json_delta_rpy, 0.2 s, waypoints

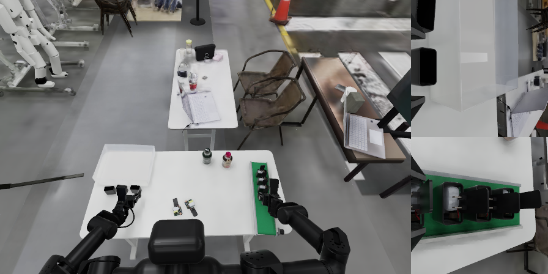R 457 -457 95, 63 -6 -78, -9 -100 0, 56. L 506 318 79, 86 -7 -51, -8 -100 0, 70. Camera -62 -56 1307, 62 -4 -78, -3 -100 3

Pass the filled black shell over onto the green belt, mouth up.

{"right": {"position": {"x": -0.2, "y": 0.3, "z": -2.0}, "rotation": {"roll": 0.0, "pitch": 0.2, "yaw": 0.1}, "grip": 0.14}, "left": {"position": {"x": -0.2, "y": 0.3, "z": -1.2}, "rotation": {"roll": -0.3, "pitch": 0.1, "yaw": 0.2}, "grip": 0.66}}
